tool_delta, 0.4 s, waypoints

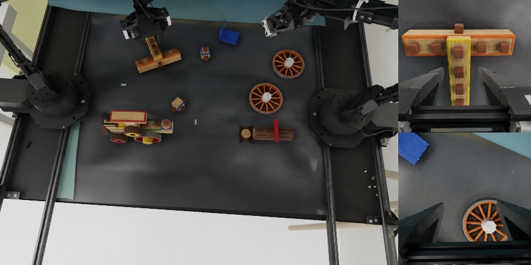R 260 670 540, -9 92 38, 93 -6 37, 65. L -152 731 523, 9 97 -22, -93 0 -36, 42. Camera 811, 1 96 27, 100 -1 0

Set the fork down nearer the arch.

R551527553511551464501 L500500500500500500501
